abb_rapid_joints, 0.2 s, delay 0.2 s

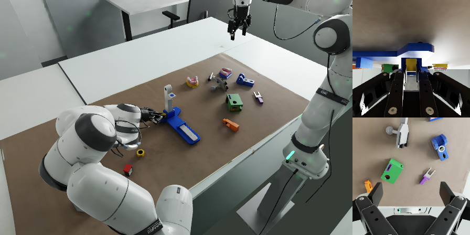R joints 2 1 -3 -87 -2 83 -1, 538 -420 352, -10 -3 -99, 0 -100 3, 87. L joints 39 45 -65 -121 -39 150 -66, 553 83 42, -1 -86 -52, 100 -1 -1, 18. Camera -175 522 868, 57 -42 -70, -59 -81 0
T_ROB_R: MoveAbsJ [1.7,1.5,-3.4,-87.1,-1.7,83.5,-0.5], vmax, fine, tool0;
T_ROB_R: g_MoveTo 87.2;
T_ROB_L: MoveAbsJ [38.7,44.7,-65.4,-121.1,-39.0,150.4,-65.8], vmax, fine, tool0;
T_ROB_L: g_MoveTo 18.5;

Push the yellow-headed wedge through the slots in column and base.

T_ROB_R: MoveAbsJ [-0.8,-2.1,-5.6,-96.2,-1.9,91.2,-13.5], vmax, fine, tool0;
T_ROB_R: g_MoveTo 87.1;
T_ROB_L: MoveAbsJ [38.7,44.7,-65.5,-121.2,-39.1,150.3,-65.7], vmax, fine, tool0;
T_ROB_L: g_MoveTo 30.5;
